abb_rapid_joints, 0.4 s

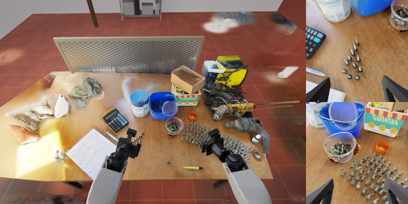R joints 15 -16 4 96 -4 -15 17, 532 -217 189, 83 33 -45, 39 -92 4, 70. L joints -14 14 -11 -103 -1 37 8, 511 172 185, 72 -19 -66, -34 -93 -10, 69. Torso joints -65. Base. Camera 157 58 952, 64 0 -77, -1 -100 -1
T_ROB_R: MoveAbsJ [15.0,-15.9,4.3,96.0,-4.5,-14.8,16.9], vmax, fine, tool0;
T_ROB_R: g_MoveTo 69.9;
T_ROB_L: MoveAbsJ [-14.1,13.8,-10.6,-102.6,-1.2,36.9,8.3], vmax, fine, tool0;
T_ROB_L: g_MoveTo 68.7;
Set_torso [-65.0];
Set_base [0.0,0.0,0.0];

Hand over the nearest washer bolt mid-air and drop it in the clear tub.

T_ROB_R: MoveAbsJ [16.2,-17.4,5.6,93.2,-6.0,-6.0,22.2], vmax, fine, tool0;
T_ROB_R: g_MoveTo 63.7;
T_ROB_L: MoveAbsJ [-15.4,15.0,-14.1,-102.7,-2.0,35.4,10.4], vmax, fine, tool0;
T_ROB_L: g_MoveTo 62.0;
Set_base [-0.2,0.0,0.0];
